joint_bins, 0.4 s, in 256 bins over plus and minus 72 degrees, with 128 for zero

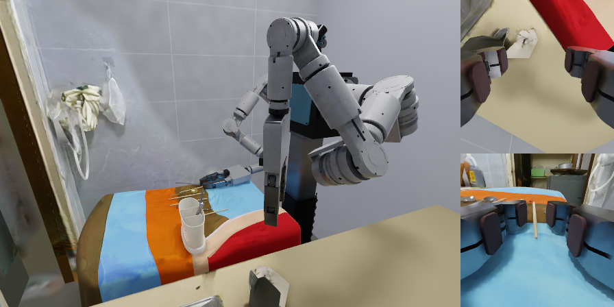R joints -50 96 -53 -85 -30 119 131, 507 -221 18, 99 9 -9, 9 -100 -3, 41. L joints -150 -67 117 -106 -74 142 -21, 444 444 256, -7 -4 -100, -67 -74 8, 102. Camera 759 927 631, -32 -88 -34, -94 34 0

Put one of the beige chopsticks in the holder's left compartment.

128 126 130 127 126 127 127 103 128 128 128 128 128 128 128 253
